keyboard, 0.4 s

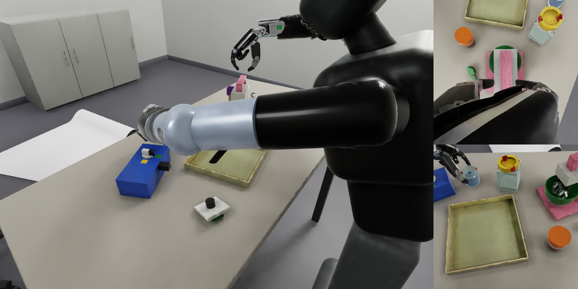R 95 304 942, -14 88 -45, -96 -1 27, 32, tips 1 21 144, -8 71 133, -10 40 76, -28 43 76, -45 48 72. L -167 446 710, 27 86 43, -85 1 52, 75, tips -21 -10 142, -11 77 131, 0 49 79, 16 48 69, 34 54 70. Camera 496, 0 56 83, 100 0 0

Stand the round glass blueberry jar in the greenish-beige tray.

R> z6 L> d3 f10 w5 x38 thumb 0 11 0 index 0 -5 -1
